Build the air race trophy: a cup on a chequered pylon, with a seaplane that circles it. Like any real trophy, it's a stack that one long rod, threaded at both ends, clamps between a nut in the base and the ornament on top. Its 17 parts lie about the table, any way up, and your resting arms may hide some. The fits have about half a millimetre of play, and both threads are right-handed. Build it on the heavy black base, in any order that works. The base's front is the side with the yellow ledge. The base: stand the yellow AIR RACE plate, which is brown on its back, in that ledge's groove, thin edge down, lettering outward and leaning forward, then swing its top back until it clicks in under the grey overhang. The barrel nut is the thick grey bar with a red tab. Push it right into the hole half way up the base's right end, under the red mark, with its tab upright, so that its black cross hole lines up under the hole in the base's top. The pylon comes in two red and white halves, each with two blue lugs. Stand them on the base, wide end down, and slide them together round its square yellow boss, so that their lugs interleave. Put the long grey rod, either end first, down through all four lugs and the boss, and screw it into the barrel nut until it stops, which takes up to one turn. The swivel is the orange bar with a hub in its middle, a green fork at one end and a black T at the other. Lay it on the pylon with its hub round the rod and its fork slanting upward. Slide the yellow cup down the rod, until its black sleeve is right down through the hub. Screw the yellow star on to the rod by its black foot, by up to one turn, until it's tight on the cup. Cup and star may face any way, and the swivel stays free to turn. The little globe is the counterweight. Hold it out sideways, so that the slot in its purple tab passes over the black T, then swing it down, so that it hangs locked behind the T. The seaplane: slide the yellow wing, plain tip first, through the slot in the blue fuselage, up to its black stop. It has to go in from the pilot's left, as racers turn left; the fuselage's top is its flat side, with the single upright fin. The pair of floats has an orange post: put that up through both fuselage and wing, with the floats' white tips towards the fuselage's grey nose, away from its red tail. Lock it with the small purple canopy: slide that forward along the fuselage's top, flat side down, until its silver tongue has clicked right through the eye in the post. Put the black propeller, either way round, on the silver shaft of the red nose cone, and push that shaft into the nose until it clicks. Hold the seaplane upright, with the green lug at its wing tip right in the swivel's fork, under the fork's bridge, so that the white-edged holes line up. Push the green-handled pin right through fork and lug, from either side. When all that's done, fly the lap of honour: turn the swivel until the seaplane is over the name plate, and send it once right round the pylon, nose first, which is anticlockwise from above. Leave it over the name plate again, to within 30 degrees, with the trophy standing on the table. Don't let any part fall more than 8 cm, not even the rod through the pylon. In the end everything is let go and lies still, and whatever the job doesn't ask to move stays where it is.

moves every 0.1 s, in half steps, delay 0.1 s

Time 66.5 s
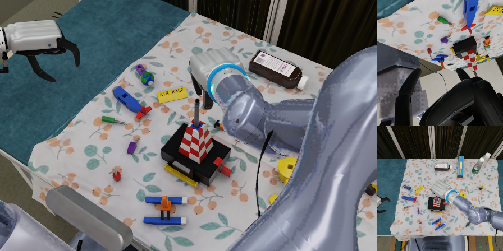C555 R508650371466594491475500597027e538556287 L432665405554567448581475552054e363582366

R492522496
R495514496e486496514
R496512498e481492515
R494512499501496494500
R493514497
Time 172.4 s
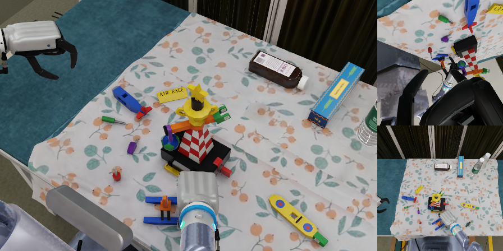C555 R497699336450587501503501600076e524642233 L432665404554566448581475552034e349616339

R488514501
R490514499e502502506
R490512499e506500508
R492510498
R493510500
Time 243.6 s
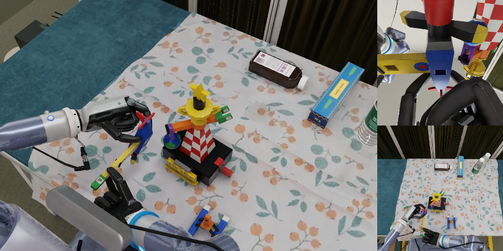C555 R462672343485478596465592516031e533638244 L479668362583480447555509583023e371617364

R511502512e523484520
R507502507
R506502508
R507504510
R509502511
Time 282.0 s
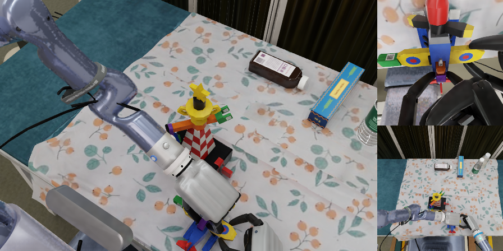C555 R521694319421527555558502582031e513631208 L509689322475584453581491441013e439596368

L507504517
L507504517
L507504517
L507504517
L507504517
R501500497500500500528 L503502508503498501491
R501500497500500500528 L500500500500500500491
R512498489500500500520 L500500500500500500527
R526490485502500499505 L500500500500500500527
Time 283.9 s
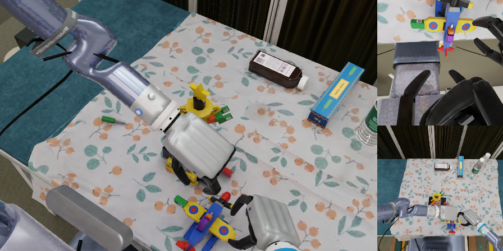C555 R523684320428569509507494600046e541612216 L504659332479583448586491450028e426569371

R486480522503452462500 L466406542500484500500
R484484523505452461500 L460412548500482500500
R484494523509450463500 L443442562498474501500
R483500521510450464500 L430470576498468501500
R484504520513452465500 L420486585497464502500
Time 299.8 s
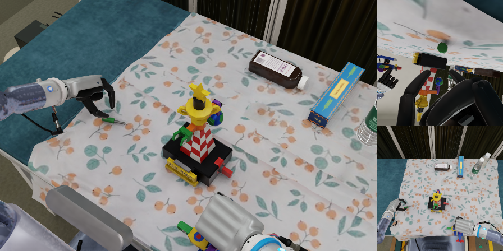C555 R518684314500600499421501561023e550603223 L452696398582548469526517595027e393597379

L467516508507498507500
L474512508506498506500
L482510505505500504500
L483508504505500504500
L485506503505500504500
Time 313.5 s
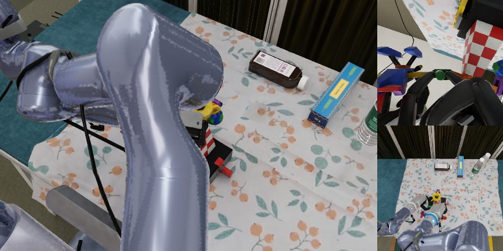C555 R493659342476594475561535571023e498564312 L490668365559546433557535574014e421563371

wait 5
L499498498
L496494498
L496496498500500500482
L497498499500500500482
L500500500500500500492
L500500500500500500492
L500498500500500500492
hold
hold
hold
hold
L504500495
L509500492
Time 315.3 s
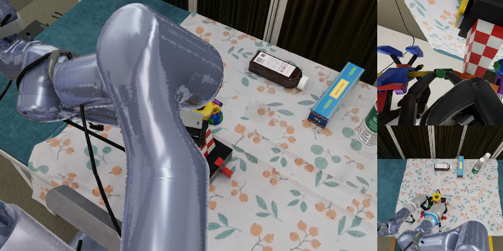C555 R493659342476594475561535571023e498564312 L490667365559546433557535574012e421562371

L507500493
L509500492
L512502489
L511502491
L506500494
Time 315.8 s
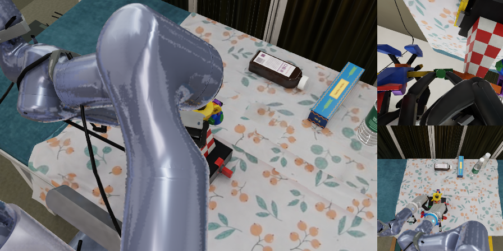C555 R493659342476594475561535571023e498564312 L492667364559546434557535575012e423562370

L502500496
L502500496
L502500496
L502500496
L502500496
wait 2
L502500496500500500527
L502500496500500500527
L501500497500500500517
L497502502500500500506
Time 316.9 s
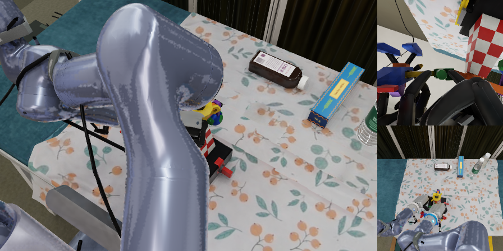C555 R492659343476594475561535571023e498564312 L492667363559546433557535574027e424562370

hold
hold
hold
L492494510
L487490516
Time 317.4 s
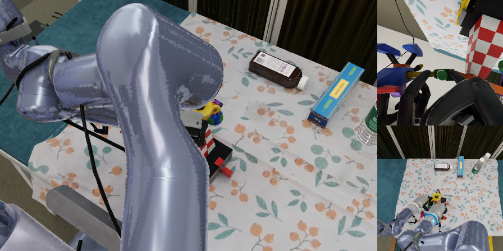C555 R492659343476594475561535571023e498564312 L492667363559546433557535574027e422562370

L485490517
L486492512
L488492511
R501500497 L491492511
L489494509
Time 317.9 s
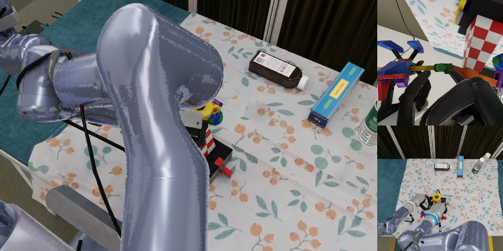C555 R493659342476594475561535571023e498564312 L489665367559546434557535575027e418560370

R499498498 L489494509
R496498498 L493498507
R495498496 L497500502
R495500496
R496500498
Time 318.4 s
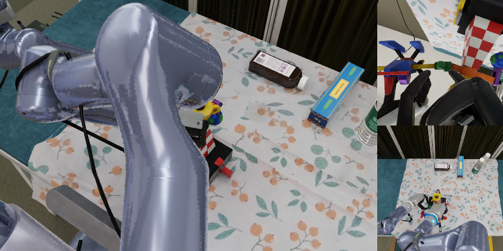C555 R493659342476594475562534571023e497564312 L488664368559546433557535574027e416559370

R496500498
R494500499
R494502499
R496502498
R496502498
R496500498
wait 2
R496506498505500497490
R496512498510500493490
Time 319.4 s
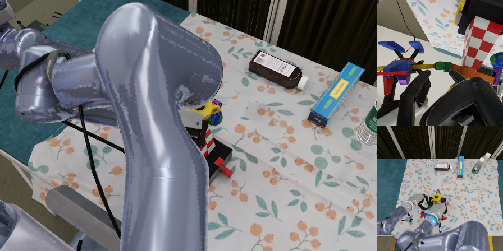C555 R492659342476594477562533571023e496564312 L488664368559546433557535574028e416559370

R498514497511498491490
R499514496511498491490
R501508497506498494528
R503502498501498497528
R502500499499498498518
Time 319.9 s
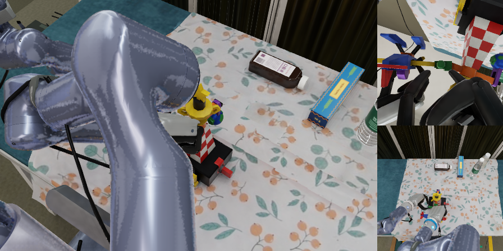C555 R492661341481597483563525574036e492566312 L488664368559546433557535574028e416559370

R502500499499500498506
hold
hold
hold
R505486504
R507472507
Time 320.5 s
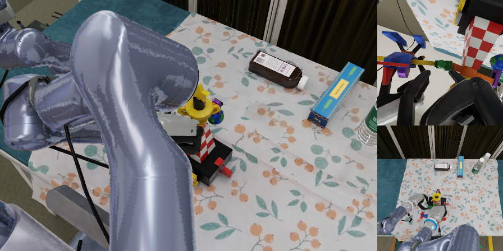C555 R492661341482597482563525574039e492565312 L488664368559546433557535574028e416559370

R507462510
R504462507
R503478505
R501492502
hold
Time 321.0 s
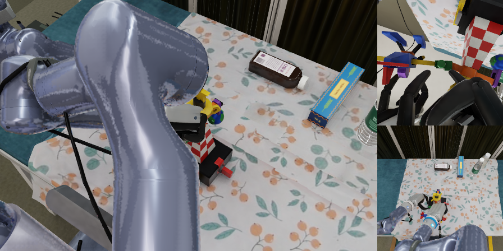C555 R493654343482597483563524574039e496561310 L488664368559546433557535574028e413560371

hold
R499490510514516517500 L463500524510508493500
R501478519528532534500 L426500547521516488500
R504472521531540539500 L405502563524516486500
R502472521528542539500 L411500557526518485500
R500474522527542537460 L409502558526518485538
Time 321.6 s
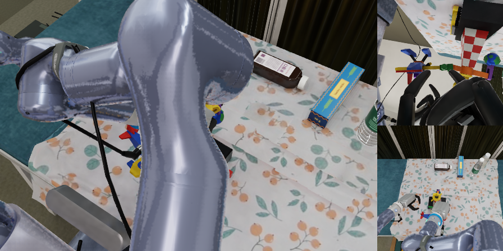C555 R493649347457590511575528561039e506556307 L472664379555551434568517571028e393566373

R500472522527542537460 L406502558527518487538
R500474522526544538482 L403504560530516487522
R500474522524546537500 L405504559530516487506
R500474522522546536500 L407504559533516488500
R499474520522546536500 L410504556533518488500
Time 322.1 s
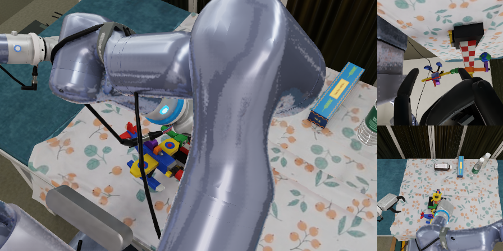C555 R493642353445565551583543536000e517553301 L448664394554559441578492562061e368575368

R498478518520548537500 L410504553532516486500
R496482515517548537500 L410504553532514486500
R489492509516550535500 L450500529518508491500
R485500503515550533500 L486500504505504497500
R482506498512548533500 L508496494
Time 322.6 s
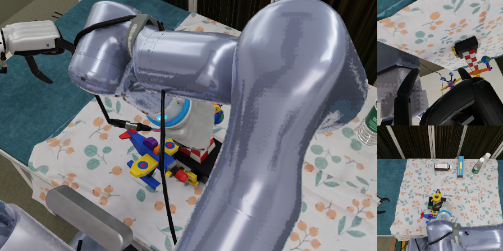C555 R492639357461537584576565507000e523553298 L432665404554566448581475552061e362583366

R482506498511550534500 L506498498
R480506499509552532500 L506498498
R480506499507552532500 L505498497
R478504500506550530500 L503498498
R479502502506552530500
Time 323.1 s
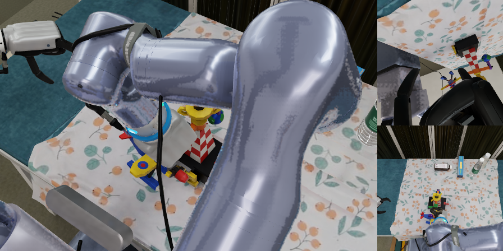C555 R488640357498523597551584481000e522555299 L432665404554566447581474552061e362583366

R478504503504552531500
R478504503503554529500
R477508498500554529500
R472514494500554529500
R469524487497554528500
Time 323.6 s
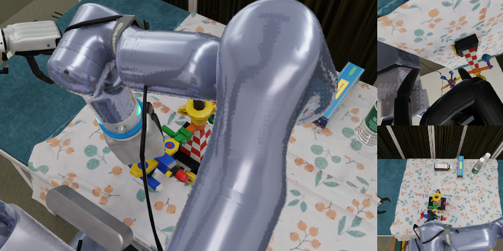C555 R484641357541526587513593466000e519557303 L432665404554565447581474552061e362583366

R464530483494554528500
R468534481492556524500
R466534482492554524500
R466534482489554524500
R469534482488556525500
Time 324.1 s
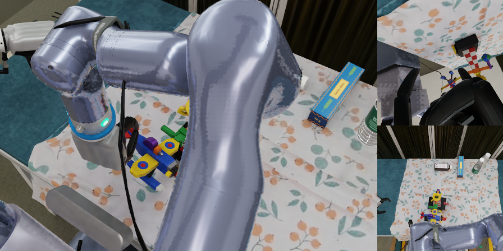C555 R476649352571544555473589464000e514561307 L432665404554565447581474552062e362583366

R469534482487556523500
R471534481486556522500
R471536481483556521500
R471536481481556522500
R498542487487538516500
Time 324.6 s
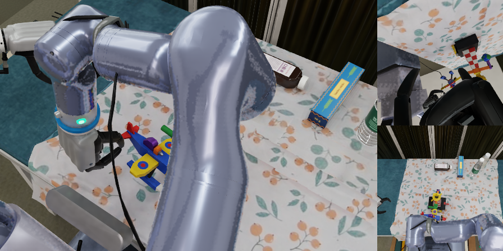C555 R469658347577564508439576476000e511566310 L432665404554565447581474552062e362583366

R527546494493520507500
R527532497496508501500
R508512497
hold
hold
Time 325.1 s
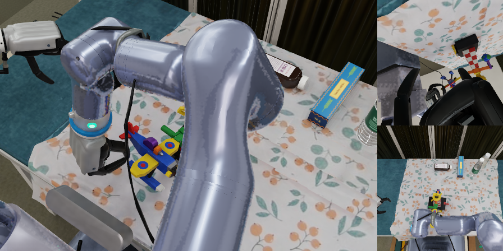C555 R472664346575566499435573479000e515570310 L432665404554565447581474552062e362583366

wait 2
R509498489
R522498478
R530498473500496500500
R531500474500492500500
R548500463500480500500
R564500452500468500500
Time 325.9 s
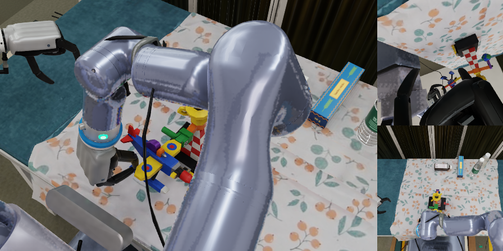C555 R479663339574566505437573473000e523568305 L432665404554565447581474552062e362583366

R578500451504462499500
R579498459507458500500
R578500469509458499500
R577500478511460498500
R581500484512460499500
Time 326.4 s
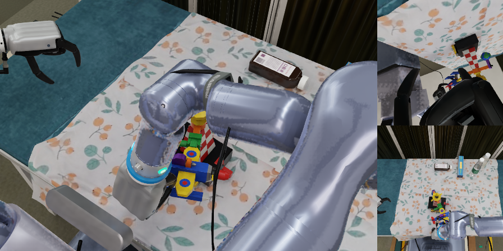C555 R497663330566564539452576456000e541568291 L432665404554565447581474552062e362583366

R584500489512460499500
R586500495510460501500
R584500499509460499500
R583502509509464499500
R578502515512462499500
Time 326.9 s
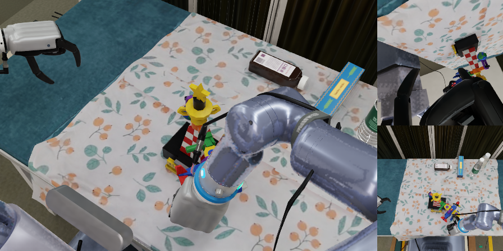C555 R517663330543558569473581448000e553571273 L432665404554565447581474552062e362583366

R549500508506482501500
R521500498
hold
hold
hold
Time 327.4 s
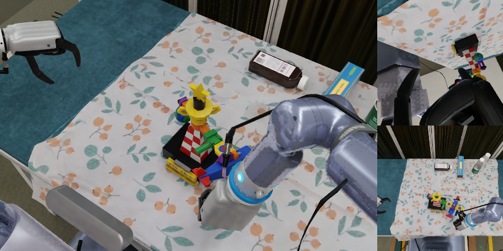C555 R523663331537556574477583449000e555572267 L432665404554565447581474552062e364579365

hold
R488494489502498499500 L532468493490494507500
R476486478 L565436486479490512500
R472472461 L581414484476490514500
R473462453 L574420484475488517500
R524484467514482486500 L574422484475486517460
R573510487530466470500 L577420485475486517460
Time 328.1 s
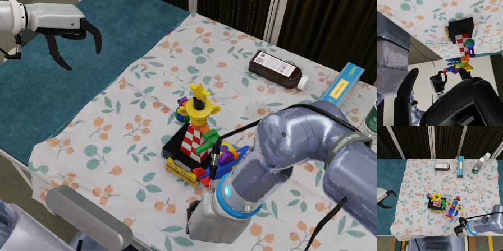C555 R519658323533552579483586451000e555568260 L451647399554558439577496564048e372559363

R598524492535462462500 L577422485478486517460
R590524490532460464500 L575420486481486518478
R565518493530456470540 L580458483479484519491
R545514492528452474540 L582498489484486523500
R530514492527450475540 L578546484482484519500
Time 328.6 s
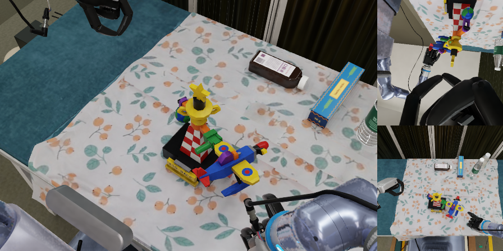C555 R537662323505518598526595481030e555569242 L472633394557549434564523573000e388546360

R533514492527452472536 L575570486485488517500
R532512493526454471527 L573584483479480516500
R530512494526454471512 L574584484479480516500
R529512497524454467500 L577582482482482517500
R531512496523458466500 L577582482479478516500
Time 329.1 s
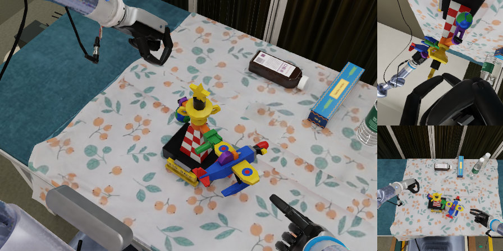C555 R545665321463501593551583520062e553574230 L492652390560547435549543576000e411555368

R528510496522458461500 L573580480482478517500
R528512496521458459500 L575578479483478514500
R527512497522458457500 L560560472489488509500
R525510498520460455500 L545542467495494503500
R525510498519462453500 L522518483
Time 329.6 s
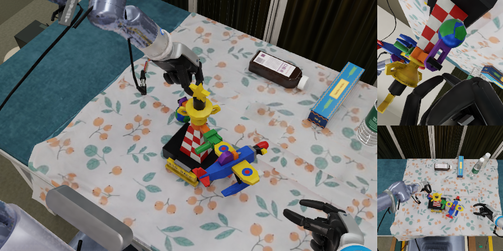C555 R552668320431507572563553556062e552582225 L508669383564545438534556576000e430568369

R526508499520464451500 L505506497
R525508498519468449500 L497500507
R525508498518470447500 L499500506
R526508499517472446500 L498500504
R526508499518474445500
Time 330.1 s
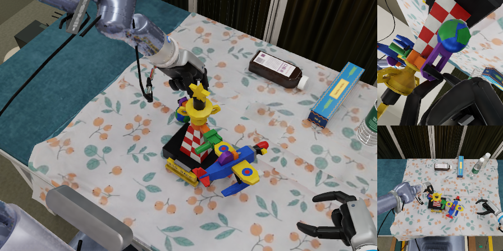C555 R559671320421535551558512581062e547596217 L509670382564545438534556576000e433569368

R525506498518478445500
R525508498515480444500
R520492494512472446500
R515478490510464450500
R511460488508456454500
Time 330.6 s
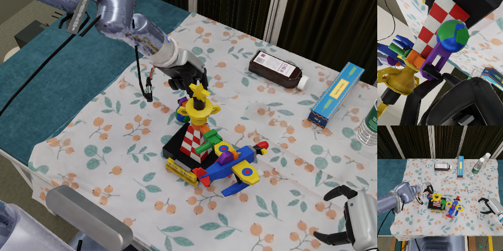C555 R565670318436566539533478592062e542607213 L509670383564546438534556576000e433569368

R506452487506450458500
R502466492502468474500
R499488498502490492500
hold
hold
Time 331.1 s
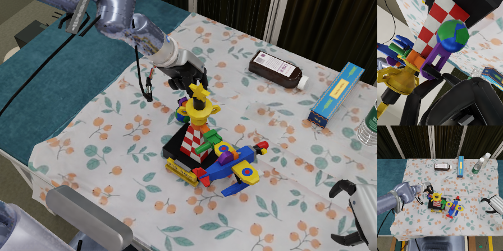C555 R566664317442576528509472596062e545602215 L509670383564546438534556576000e433569368

hold
hold
L496500501
L491500501
L487500499
L486500500
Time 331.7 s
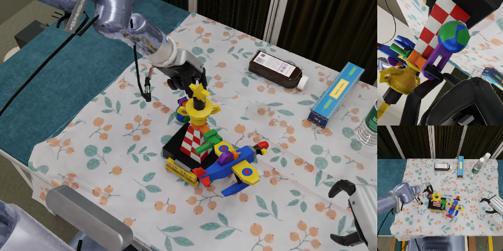C555 R566664317442576528508472596062e545602215 L507670382564545438534556576000e432568368

L486502500498498501500
L487502499497494499500
L487502499495486496500
L490502499494484494500
L492500498494486494500
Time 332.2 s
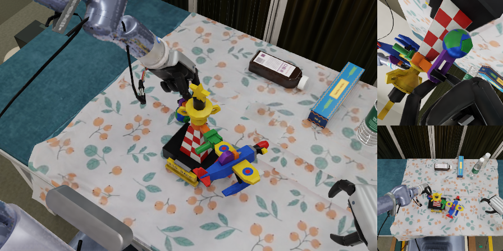C555 R566664317442576528508472596062e545602215 L505670382571541443529558577000e431566368

L491502497494486494500
L491502497494486494500
L491502497494486494500
L491502497494484494500
L489502495494484494500
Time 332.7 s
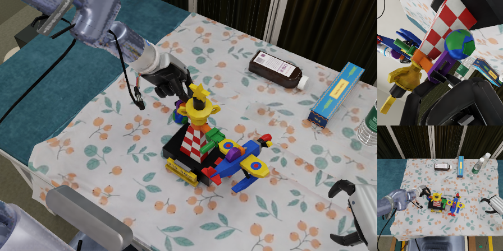C555 R566664317442576528508472596062e545602215 L503669382582532452520561576000e429565368

L487504494490482492500
L484504494488476489500
L479504490486470483500
L476504485484468479500
L474506479486472471500
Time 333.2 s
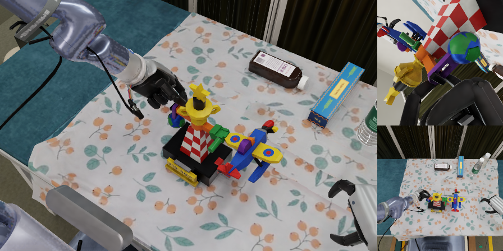C555 R566664317442576528508472596062e545602215 L500669379595515472510569571000e419571373

L477504477487476466500
L480506470489486466500
L484504470491488468500
L490502471487482477500
L493502468483478485500
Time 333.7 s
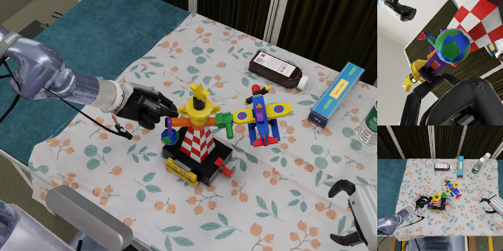C555 R566664317442576528508472596062e545602215 L496670373598486489518573566000e401592379

L500500471476472492500e484562491
L501502473468466499500e503552491
L504500478465462502500
L504502478465462502500
L509502477467462501500
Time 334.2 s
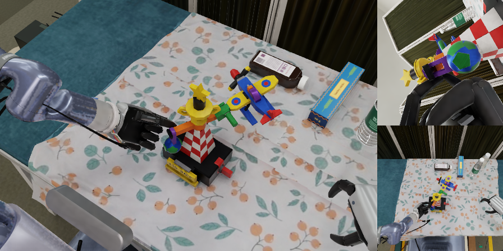C555 R566664317442576528508472596062e545602215 L496670367596485523503588547000e401605377

L511502476468460499500
L516500473473464499500
L520500472476470497500
L524502474484480498500
L525502481492488498500
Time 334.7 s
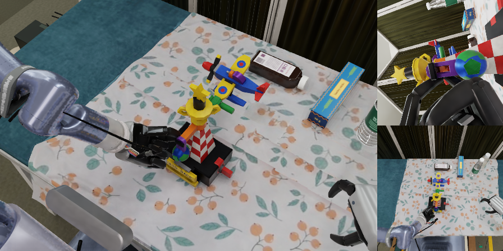C555 R566664317442576528508472596062e545602215 L500670361585492553494597525000e411612374

L529500486497494499500
L531500489
L520500494
L506500498
hold
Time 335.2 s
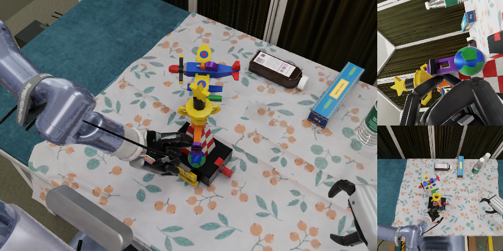C555 R566664317442576528508472596062e545602215 L506670359583492555494597524000e418614372

hold
hold
hold
hold
R478498507496506527500 L481504496
R458496516491512552500 L463504491
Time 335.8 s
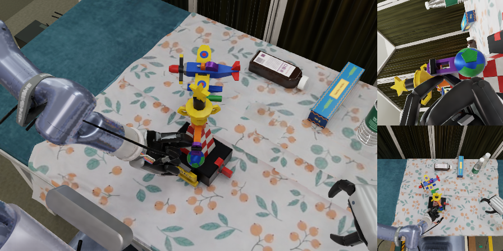C555 R564664317436572529513473595062e546602216 L505670359583492555494597524000e416614372

R448498520490514560500 L446506476
R448498520490516560500 L440504468
R450500519488516558460 L441502494514524500500
R450498519488518558460 L444498528529544497500
R448498520488520558460 L438494558538546496500
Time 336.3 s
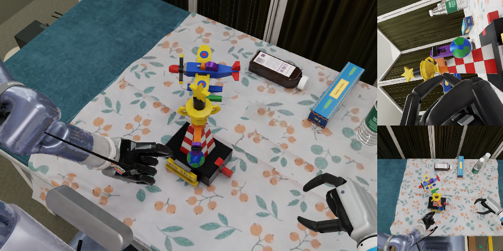C555 R551662322412531536536495593025e549598219 L491670357591486540499594535000e403613373

R447500518488520558477 L440494547538548496500
R448500520487520557492 L442494546541546497540e372448485
R450500519486522558500 L442496546542546498540e361486454
R447498518486524558500 L441494549542542498540
R447500518486524558500 L442490553541538497536
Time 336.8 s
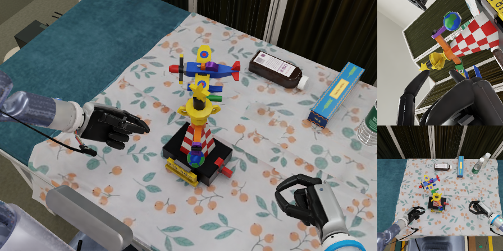C555 R538661327415489552548528583000e549599221 L476669368597480490522574564039e372602370

R447498518486526558500 L442492551543536500527
R448500516486528558500 L443492548545536499514
R446500517486530558500 L445492547548536499505
R447500518485530556500 L443492548548534499500
R448496520486532555500 L445490547549534501500
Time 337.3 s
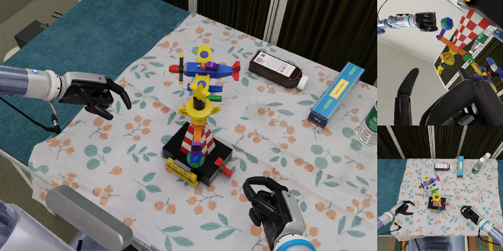C555 R524661332445460573544561566000e544608218 L462668380587494451546543578062e355601357

R448496520486532555500 L443490545550532503500
R450500522485534556500 L443490545553530503500
R451502523483534554500 L445492544553530503500
R455510530484534552500 L445492544553528503500
R458518538483534550500 L446490541554526502500
